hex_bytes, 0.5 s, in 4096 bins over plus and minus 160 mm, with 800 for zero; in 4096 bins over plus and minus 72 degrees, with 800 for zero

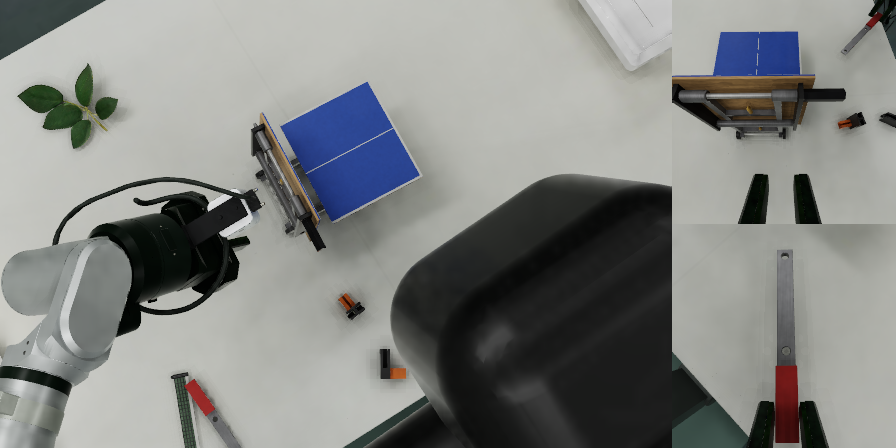R 292 1121 104, -50 86 13, 26 1 97, 16. L -127 985 142, 54 79 29, 47 1 -89, 17. Camera 1167, 0 99 16, 100 0 0

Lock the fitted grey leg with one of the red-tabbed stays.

922CBC76E8E2856689FFF800800800800800800CE5
